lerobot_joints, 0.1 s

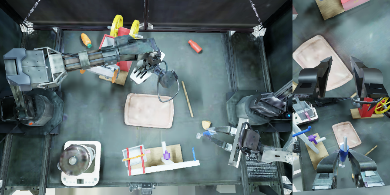R joints 62 -27 50 -64 74 108, -102 -205 217, 32 81 -50, 93 -37 1, 15. L joints 17 28 -20 -3 85 56, 133 14 143, -6 4 -100, 77 -64 -7, 33. Camera -122 33 850, 22 -4 -97, -1 -100 4
{"right_j1.pos": 62.3, "right_j2.pos": -27.3, "right_j3.pos": 50.4, "right_j4.pos": -64.0, "right_j5.pos": 74.1, "right_j6.pos": 108.1, "right_grip.pos": 23, "left_j1.pos": 17.0, "left_j2.pos": 27.7, "left_j3.pos": -19.8, "left_j4.pos": -2.7, "left_j5.pos": 84.8, "left_j6.pos": 55.8, "left_grip.pos": 53}

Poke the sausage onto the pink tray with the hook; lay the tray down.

{"right_j1.pos": 62.3, "right_j2.pos": -27.3, "right_j3.pos": 50.4, "right_j4.pos": -64.0, "right_j5.pos": 74.1, "right_j6.pos": 108.1, "right_grip.pos": 0, "left_j1.pos": 14.0, "left_j2.pos": 28.8, "left_j3.pos": -18.1, "left_j4.pos": -1.9, "left_j5.pos": 80.5, "left_j6.pos": 42.8, "left_grip.pos": 55}
